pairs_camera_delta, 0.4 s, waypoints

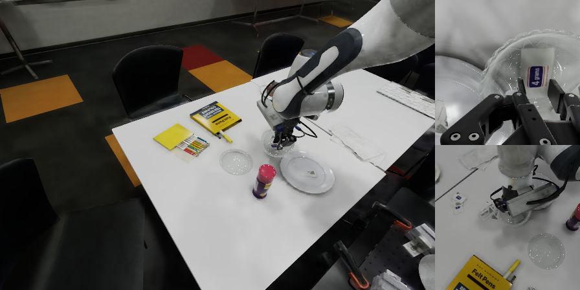R 231 -4 837, -7 69 72, -21 -71 67, 33. Camera 618, 7 -69 -72

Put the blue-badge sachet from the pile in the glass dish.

position x=+0 y=+1 z=+3 rotation rx=+0.3 ry=+0.0 rz=+0.0 grip=-33
